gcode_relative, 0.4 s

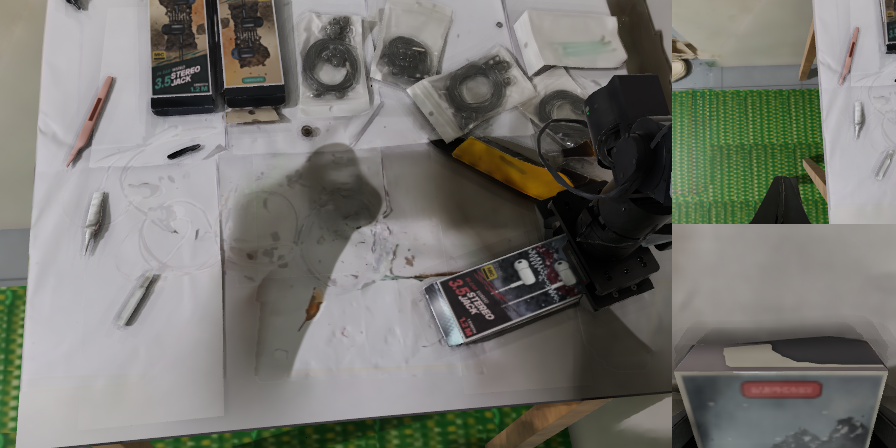R 254 -298 15, -1 0 -100, -94 -34 1, 75. L 274 359 317, 47 1 -89, 3 -100 0, 0. Camera 5 -2 713, 39 -6 -92, -3 -100 5

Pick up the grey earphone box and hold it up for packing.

T1 G91 G1 X0.0 Y0.0 Z0.0 A0.0 B0.0 C0.0 S65.8
